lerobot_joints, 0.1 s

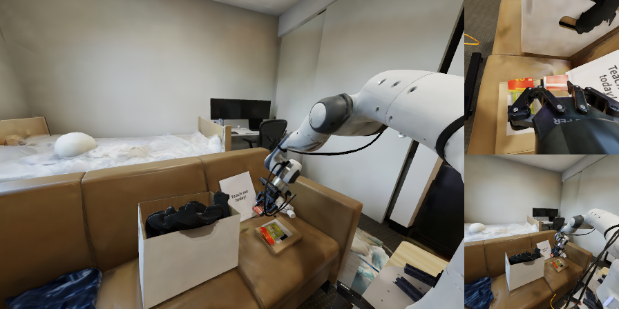R joints -24 70 3 -80 49 131 29, 635 -127 171, 16 60 -78, 99 -7 15, 58. Camera 85 404 736, 81 -51 -29, -53 -85 1
{"j1.pos": -24.4, "j2.pos": 70.1, "j3.pos": 2.9, "j4.pos": -79.8, "j5.pos": 49.3, "j6.pos": 130.8, "j7.pos": 29.1, "grip.pos": 65}

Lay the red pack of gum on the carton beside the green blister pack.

{"j1.pos": -32.8, "j2.pos": 72.2, "j3.pos": 1.8, "j4.pos": -76.0, "j5.pos": 45.2, "j6.pos": 121.5, "j7.pos": 18.5, "grip.pos": 20}
